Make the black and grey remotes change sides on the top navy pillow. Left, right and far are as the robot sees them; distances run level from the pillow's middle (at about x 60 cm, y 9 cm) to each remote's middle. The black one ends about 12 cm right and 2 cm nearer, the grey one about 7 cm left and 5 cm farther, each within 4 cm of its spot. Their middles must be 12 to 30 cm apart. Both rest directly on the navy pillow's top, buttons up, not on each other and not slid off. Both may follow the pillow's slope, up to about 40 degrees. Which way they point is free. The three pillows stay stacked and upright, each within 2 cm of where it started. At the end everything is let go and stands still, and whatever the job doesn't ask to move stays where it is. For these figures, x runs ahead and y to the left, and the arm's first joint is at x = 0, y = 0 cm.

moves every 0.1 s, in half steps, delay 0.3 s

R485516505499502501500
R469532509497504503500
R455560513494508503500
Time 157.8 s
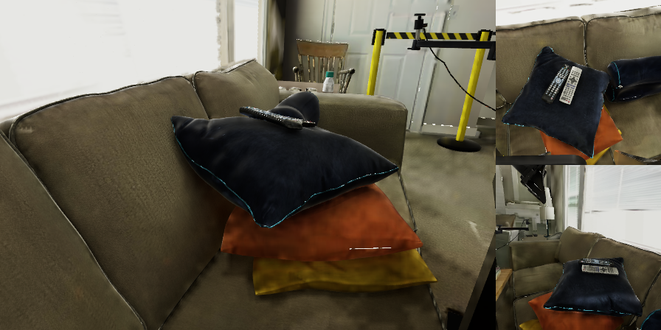C523 R582473428437567539553500585075

R451594508486508498500
R452618507483510492500
R473598502484508491500
R472590501486510492494
R462588505487510496494
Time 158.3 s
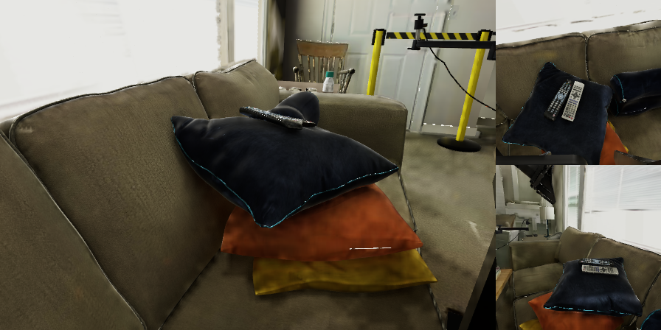C523 R573475432431560542554503584074

R452602507486512498500
R476600499484510491500
R479602499486510489500
R466594504487510493500
R455604507486510495500
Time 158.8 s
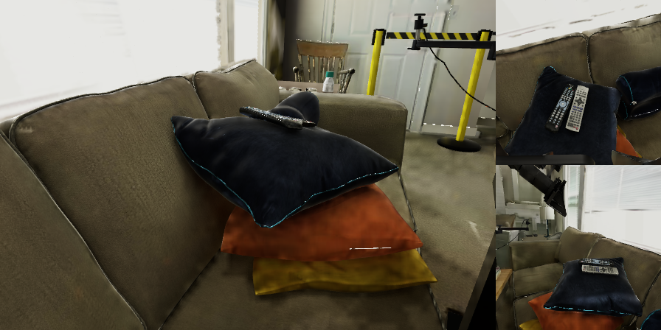C523 R563485435431559542558509581069

R475596501486508492500
R473590502487510493500
R463584504489510497500
R455600504487512496500
R469586501489510495500
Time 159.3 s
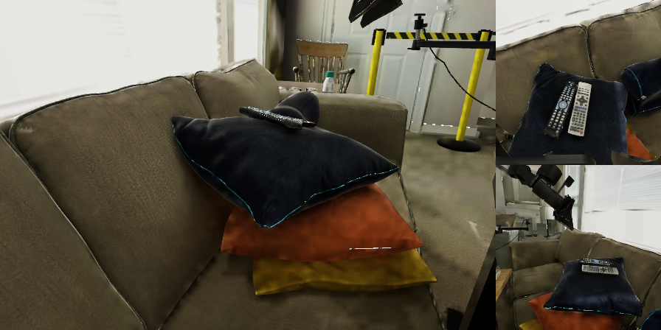C523 R555497438432560543561514578069

R465572505490510499494
R454564511493510504494
R444578513492510503500
R466574504490508496500
R468578502490508496500
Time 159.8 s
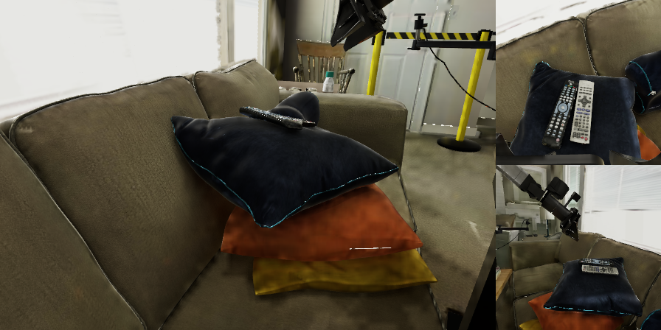C523 R547509440433560544564518574062

R456574508492510500500
R445582511492510503500
R468576502490508499500
R470582502491508497500
R466576507493508499500
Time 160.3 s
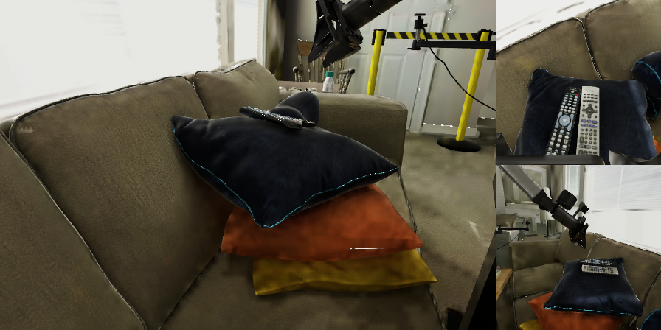C523 R538518443432558545566523571063

R461578507494508500500
R472580501491506497500
R484566496493504496500
R489558497496504496500
R489552497
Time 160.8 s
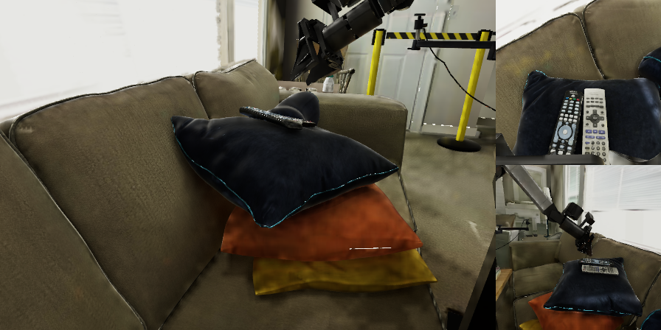C523 R529530446432558546569527568063

R489554497
R494558495494502495500
R496558493496502493500
R496554493496502496500
R494552495496502496500
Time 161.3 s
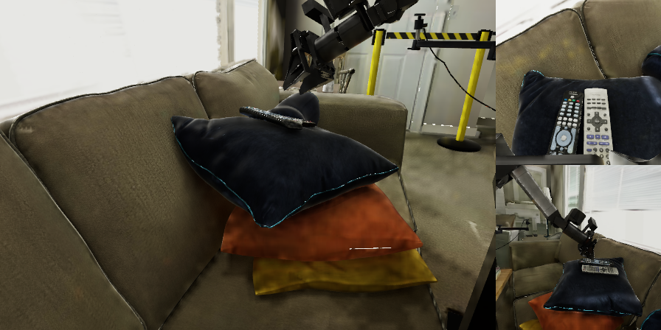C523 R526535447432557546569528567063

R496552493497502494500
R498550493496502493500
R503546491496502493500
R504540490497502494500
R505540489496502493500
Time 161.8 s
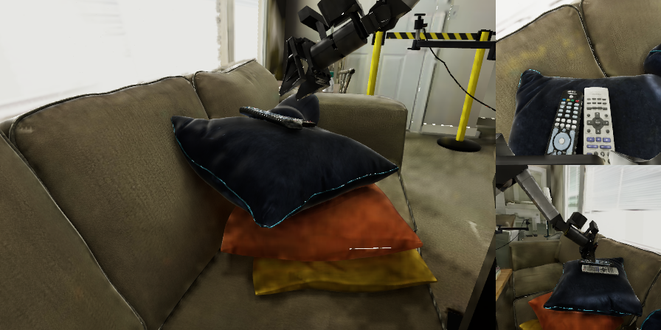C523 R524538448432557546569529566063

R505540489496502493500
R505540489496502493500
R507536490497500494500
R505524494
R504510498
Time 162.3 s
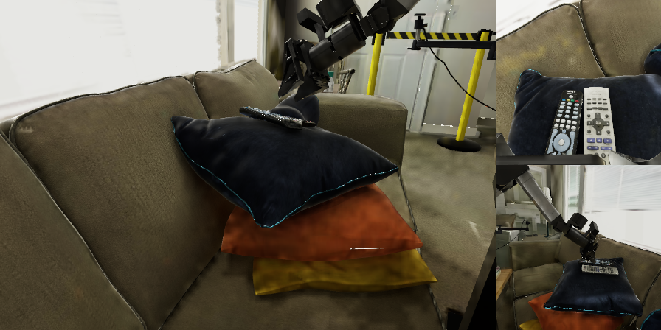C523 R524539448433558546570529566063

R503504500
hold
hold
R504504498
R504504498
R504504498
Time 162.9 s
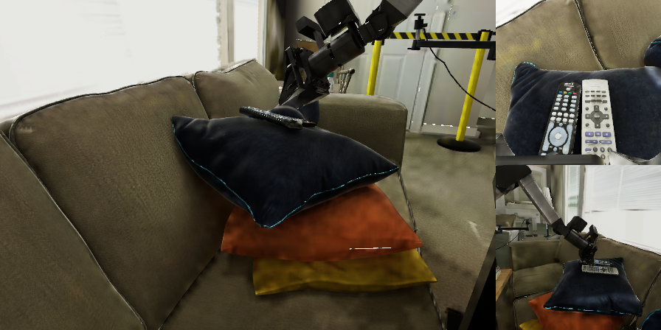C523 R524543447434559546570528565063

R504504498
R504504498
R504504498
R504504498
R504504498
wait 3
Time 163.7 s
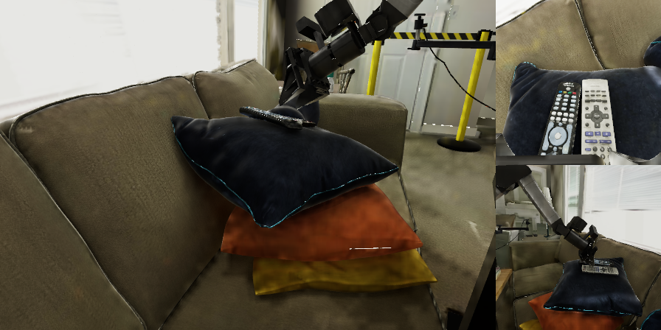C523 R524543447434559546570528565063

hold
R503496506503502500495
R506494511504502501495
R509492514506502500500
R509492514
R505490513
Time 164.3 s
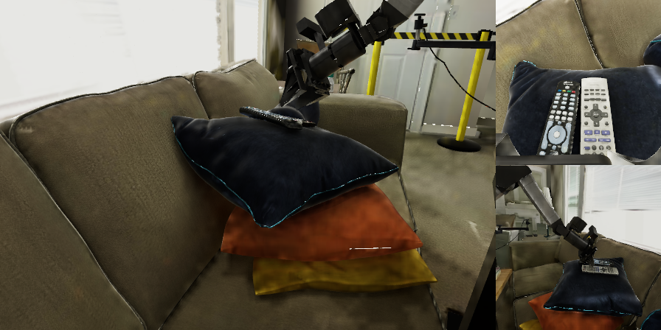C523 R525544447434559546570528565058

R502486510
R502486510
R500486511
R500486511
R499486510
R500486508
R499486507
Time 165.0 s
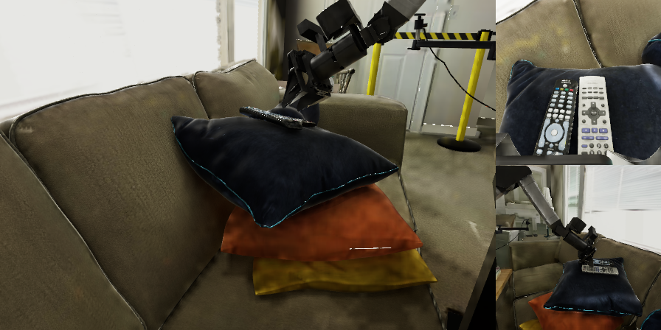C523 R526544447434560546571527565058

R499486507
R499486507
R497486506
R497488503
R496488502
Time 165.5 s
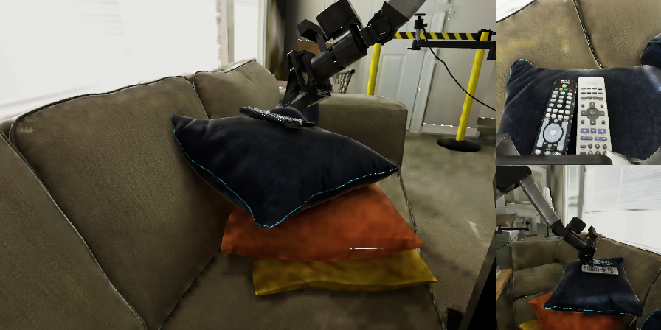C523 R526544447435560547571526566058

R496488502
R496488502
R496488502
R497490500
R497494500
hold
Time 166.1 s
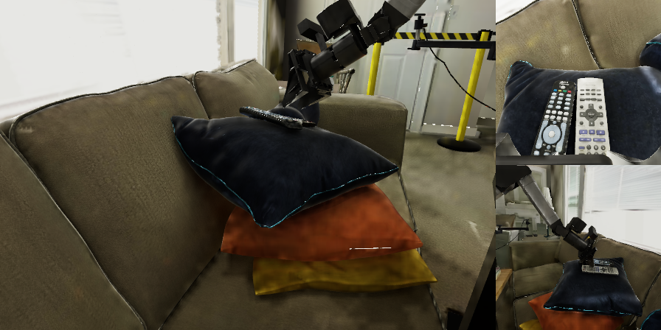C523 R526544448435559547571526566058

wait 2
R504516498500500497500
R508530497497500494500
R513544495497500492500
R515554493495500490500
R518564492494500489500
R521570492495500487500
R522574491494500486500
R524578489494500486500
R524584489493500485500
R527586489493500485500
R527586489493500485500
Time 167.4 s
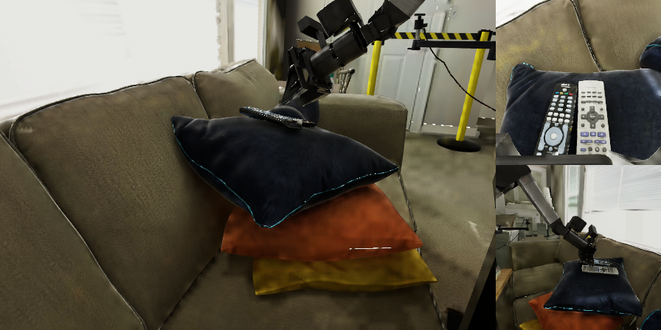C523 R526543448434559547571526566058

R525582488494500486500
R524576489494500486500
R522570491494500486500
R522568491495500487500
R522568491495500487500
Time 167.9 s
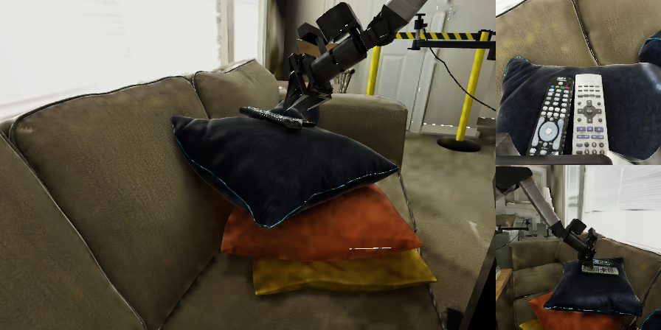C523 R527546448436560547571525565058

R522568491495500487500
R520560491494500489500
R514536494496500493500
R504512498
R504510498
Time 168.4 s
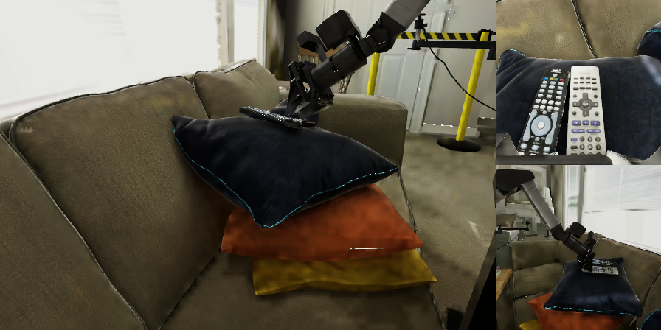C523 R528552447438563546572524565058

R504510498
R504510498
R504508498
R504508498
R504508498
R503508497
R503508497
R503506497
R501506499
R503506500
R503506500
R503504500
R503504500
R503504500
R503504500
R503504500
R501504499
R501504499
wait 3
R501502499501500499460
R501502499501500499460
R501504496500500500460
R503504494500500500460
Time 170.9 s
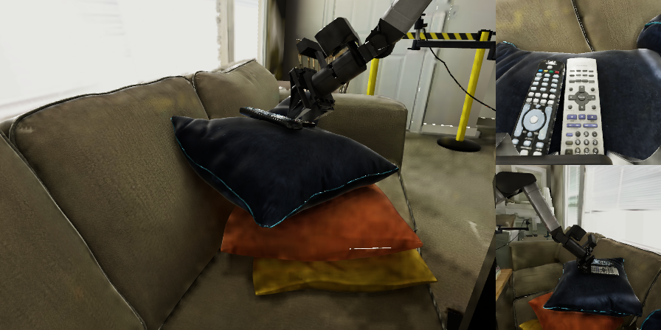C523 R529554447439564546573523565052

R503504494500500500460
R506488497
R510474501
R513440504
R514406505
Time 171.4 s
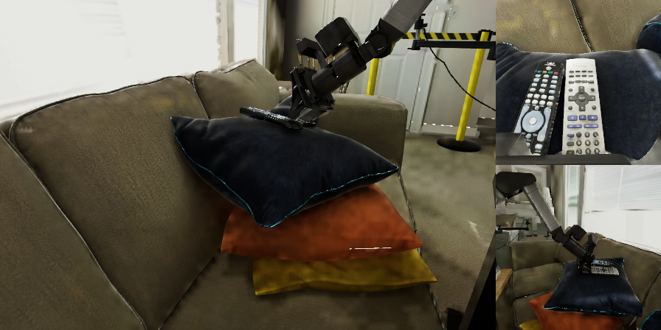C523 R529554447439564546573523564046

R507386507
R488366513506498511490
R472372515509498517490
R464378518512498522490
R457382522515498525490
R457382522515498525490
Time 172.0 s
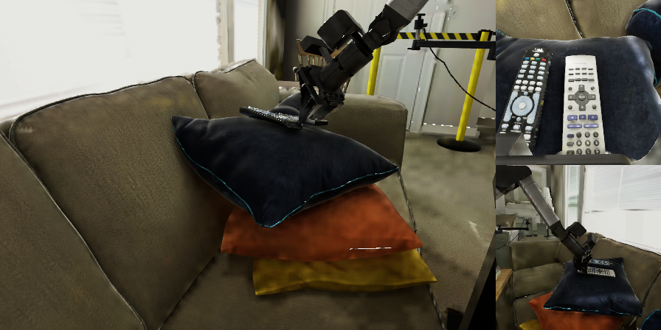C523 R536553445447573543576518563046

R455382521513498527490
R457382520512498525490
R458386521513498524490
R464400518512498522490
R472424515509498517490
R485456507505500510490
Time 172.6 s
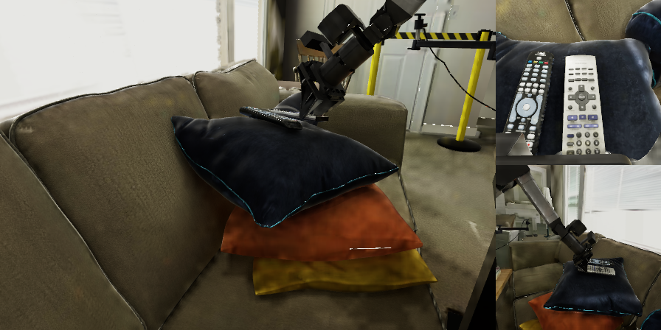C523 R535549446446572543575519563046

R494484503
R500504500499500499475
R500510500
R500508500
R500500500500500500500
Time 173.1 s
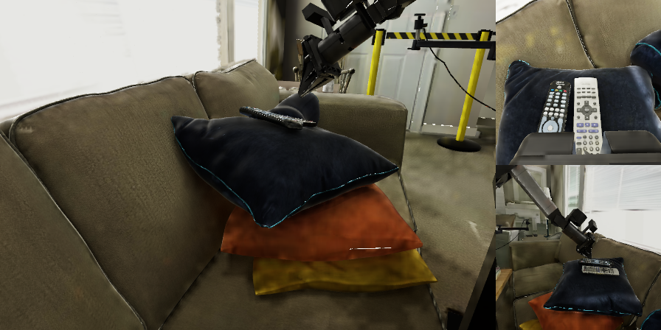C523 R531537448439564546573523564002

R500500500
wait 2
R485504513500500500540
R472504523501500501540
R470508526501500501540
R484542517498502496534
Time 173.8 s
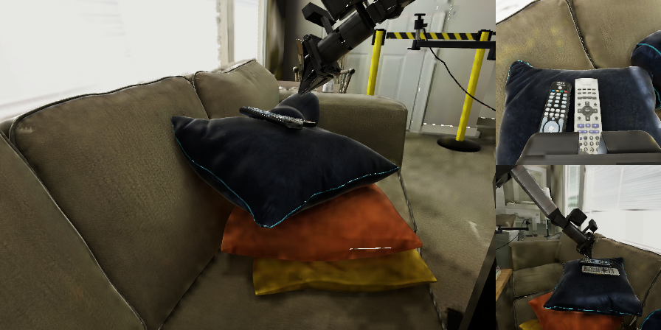C523 R531536448439564546573523565000

R497574506495500490516
R504586501494500489506
R504578501495500490500
R499562504
R493550507500502497500
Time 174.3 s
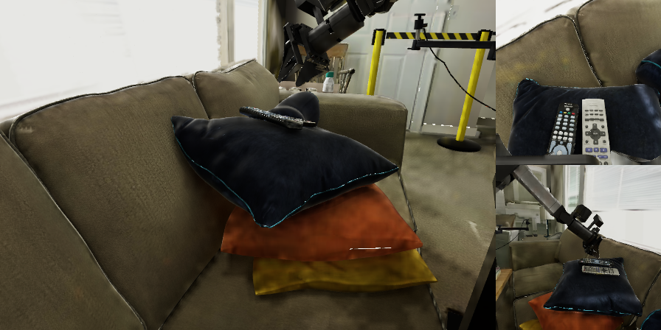C523 R524531453435559548572525565066

R493550507
R497554506
R503556503497502494500
R504552501497500494500
R506546500
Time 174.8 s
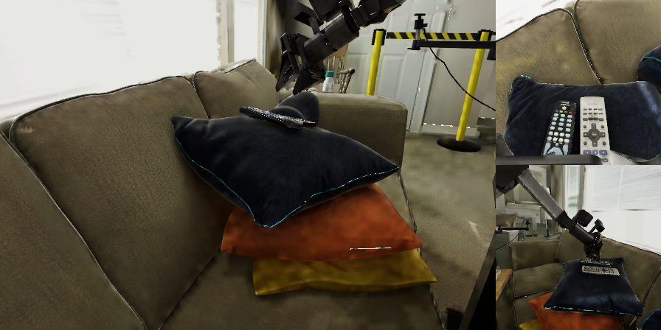C523 R523536454436560548572525565064

R506544500
R506542500
R507544498497502494500
R508540497498502493500
R507526498
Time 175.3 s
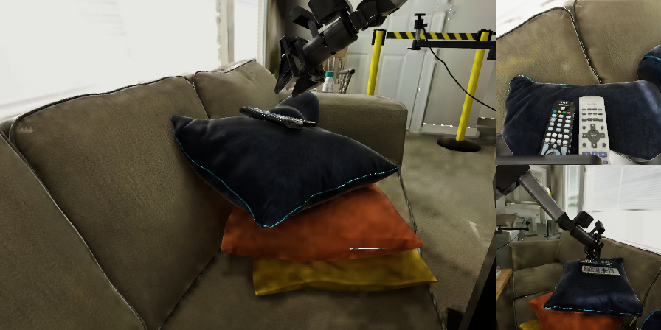C523 R522538455436560548572525565064

R503508500
hold
hold
hold
hold
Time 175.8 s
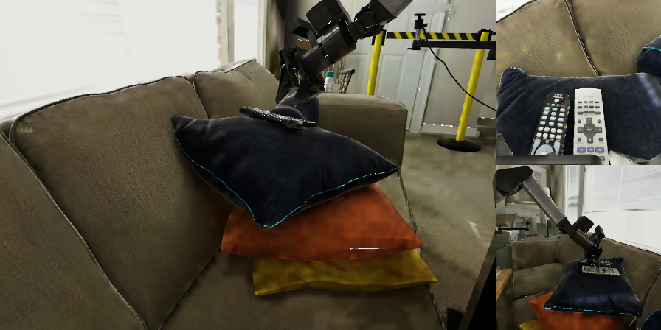C523 R523543454438562547573524564064

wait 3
R499496499
R499496499
R497498497
R501512496499498499500
R504526493497498497500
R508542491496498493500
R512554490494498492500
R515558487494498492500
R514552488494498492500
R512540490496498493500
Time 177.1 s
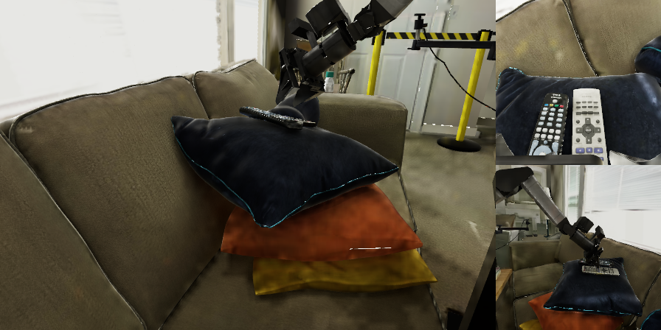C523 R524545454438562548573523564064

R511536488496498493500
R511536488496498493500
R512540490496498493500
R514542488496498493500
R512540490496498493500
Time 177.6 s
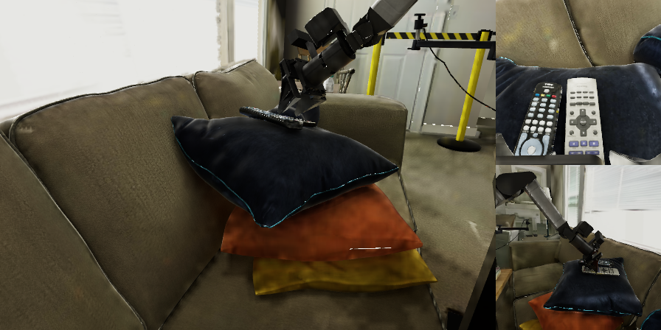C523 R525550454440565547574522563064

R510532490497498494500
R508526491
R507522493
R507522493
R507520493
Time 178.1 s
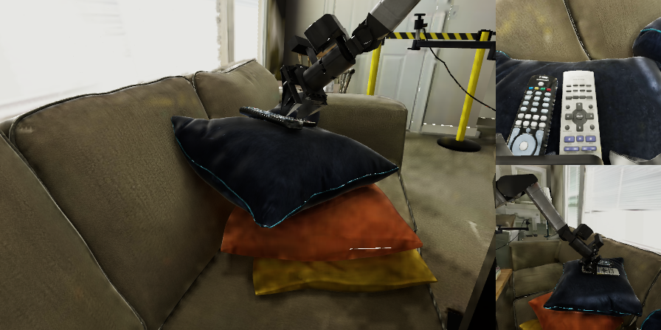C523 R526553453442567546575521563064

R505518491
R507516493
R505514494
R507514496
R505514494
